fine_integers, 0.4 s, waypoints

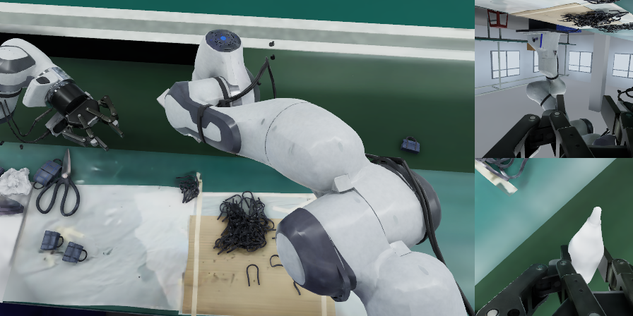R 628 115 55, -4 21 -98, 65 75 13, 31. L 534 296 150, -60 -79 -14, 80 -60 -1, 42. Camera 95 -28 1019, 43 3 -90, 8 -100 0
62777,11475,5490,-10302,-28327,-2779,3139,53387,29564,14974,17948,9027,-15699,4228

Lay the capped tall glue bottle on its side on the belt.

67975,4640,6720,-9091,-32263,30,12,53393,29571,15006,17951,9043,-15704,4228
